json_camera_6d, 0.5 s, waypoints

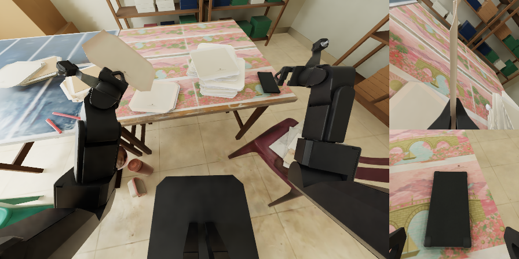R 404 -229 468, 4 -45 89, 100 2 -3, 99. L -258 -190 376, -6 -82 57, 72 -43 -55, 2. Base. Camera 405, -1 -48 -88
{"right": {"position": [0.404, -0.229, 0.468], "rotation": [0.007, -0.891, -0.453, 0.999, 0.024, -0.032], "gripper": 0.099}, "left": {"position": [-0.258, -0.190, 0.376], "rotation": [-0.693, -0.377, -0.615, 0.719, -0.430, -0.547], "gripper": 0.002}, "base": [0.000, 0.000, 0.000]}

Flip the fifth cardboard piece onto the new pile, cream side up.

{"right": {"position": [0.404, -0.229, 0.468], "rotation": [0.006, -0.892, -0.451, 0.999, 0.023, -0.032], "gripper": 0.100}, "left": {"position": [-0.248, -0.176, 0.392], "rotation": [-0.974, -0.105, -0.199, 0.222, -0.601, -0.768], "gripper": 0.000}, "base": [0.000, 0.000, 0.000]}
